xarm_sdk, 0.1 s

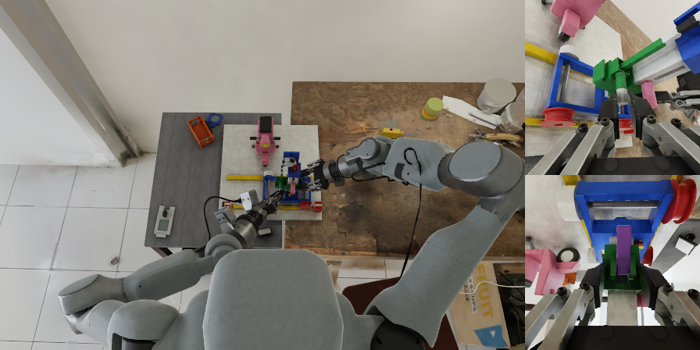R 465 -83 99, 2 71 -71, -100 3 0, 38. L 425 -32 118, 71 -51 -48, -1 -70 71, 12. Camera -7 4 1229, 40 2 -91, 1 -100 -1
right.set_servo_cartesian([465.3, -83.1, 98.8, 179.9, 45.0, -91.9])
right.set_gripper_position(321)
left.set_servo_cartesian([424.9, -32.3, 117.5, 124.0, -30.4, 35.8])
left.set_gripper_position(97)

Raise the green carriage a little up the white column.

right.set_servo_cartesian([465.3, -83.3, 98.8, 179.9, 45.0, -91.9])
right.set_gripper_position(0)
left.set_servo_cartesian([428.4, -30.2, 117.4, 123.8, -30.8, 36.3])
left.set_gripper_position(0)
